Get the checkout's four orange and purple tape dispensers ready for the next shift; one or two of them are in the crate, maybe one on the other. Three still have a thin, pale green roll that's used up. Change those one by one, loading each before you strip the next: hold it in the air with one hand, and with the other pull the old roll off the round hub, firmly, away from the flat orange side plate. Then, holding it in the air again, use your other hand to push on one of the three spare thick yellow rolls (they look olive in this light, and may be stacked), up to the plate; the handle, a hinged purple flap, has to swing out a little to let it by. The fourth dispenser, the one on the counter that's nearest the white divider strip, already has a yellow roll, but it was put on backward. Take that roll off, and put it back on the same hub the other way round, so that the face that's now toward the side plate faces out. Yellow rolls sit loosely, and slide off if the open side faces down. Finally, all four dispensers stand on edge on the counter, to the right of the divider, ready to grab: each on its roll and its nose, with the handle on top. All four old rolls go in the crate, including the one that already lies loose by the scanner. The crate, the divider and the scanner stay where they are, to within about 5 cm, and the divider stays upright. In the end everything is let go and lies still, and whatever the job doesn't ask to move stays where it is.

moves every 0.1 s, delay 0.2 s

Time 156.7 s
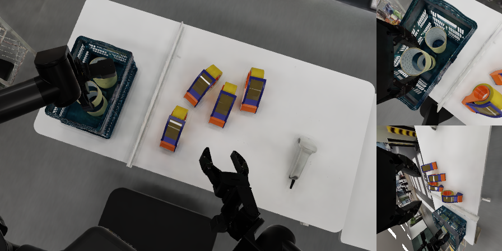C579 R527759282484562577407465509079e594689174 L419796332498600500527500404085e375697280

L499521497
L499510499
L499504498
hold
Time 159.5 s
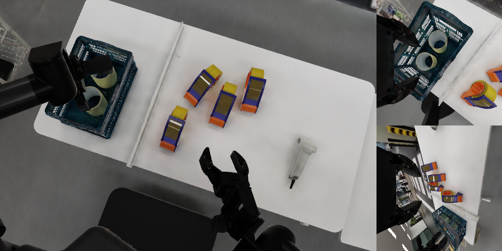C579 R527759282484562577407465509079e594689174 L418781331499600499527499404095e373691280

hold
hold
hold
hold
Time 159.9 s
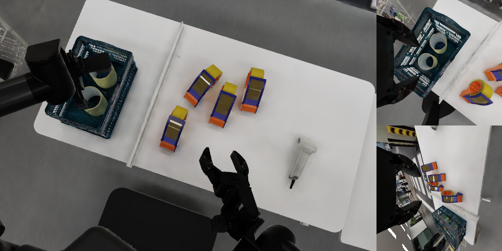C579 R527759282484562577407465509079e594689174 L419779332499600499527500404095e372689280

hold
hold
hold
hold
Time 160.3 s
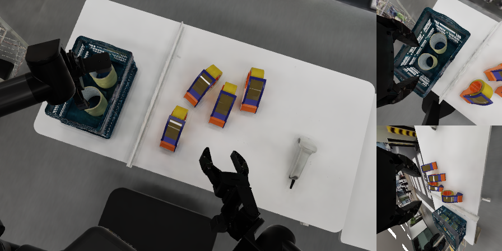C579 R527759282484562577407465509079e594689174 L419779332498600499527500404095e372689280

hold
hold
hold
hold
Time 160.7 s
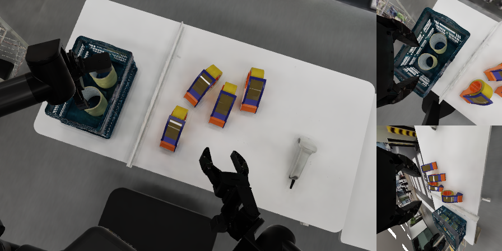C579 R527759282484562577407465509079e594689174 L419779332498600499527500404095e372689280

hold
hold
hold
hold
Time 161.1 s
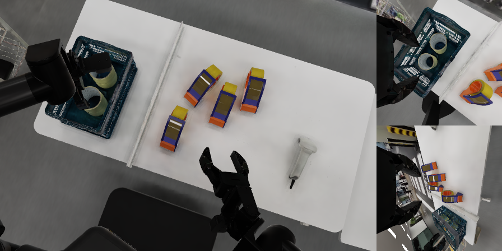C579 R527759282484562577407465509079e594689174 L419779332498600499527500404095e372689280

done
